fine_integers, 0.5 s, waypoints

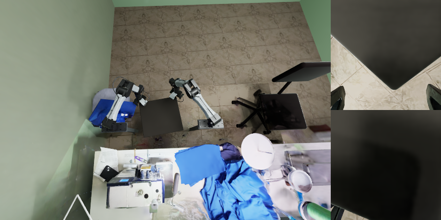R -300 -253 -307, 29 0 -96, 71 -67 22, 98. L -347 161 -252, 24 7 -97, -61 -76 -21, 98. Camera 90 23 997, -22 0 -98, 4 100 0
-30030,-25293,-30655,27346,12181,3991,9820,-34714,16124,-25205,-28038,10056,-3110,9759

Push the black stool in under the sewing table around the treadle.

-25949,-23586,-29273,26913,13583,4093,9820,-32175,14383,-29399,-28305,9417,-3686,9782
